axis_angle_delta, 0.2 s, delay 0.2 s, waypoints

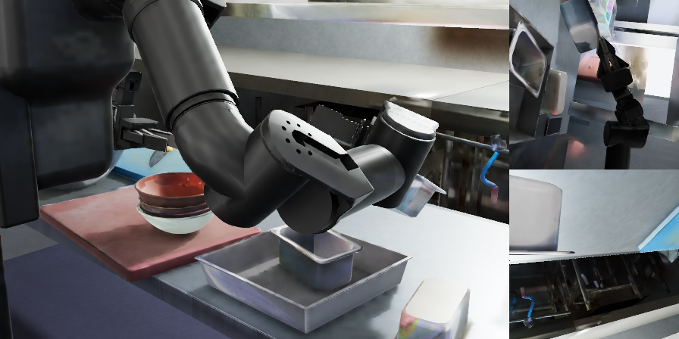R 449 -281 221, 72 58 -39, 52 -8 85, 1. L 283 100 215, 12 -99 -9, -98 -13 15, 45. Camera -495 -894 533, 69 67 -29, 70 -72 0

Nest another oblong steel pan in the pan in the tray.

right position: -9.9 -2.7 0.0; rotation: -0.93 -0.36 -0.03 20.9; gripper: 0.0
left position: 2.1 -5.0 2.0; rotation: -0.62 0.65 0.43 36.3; gripper: 4.6
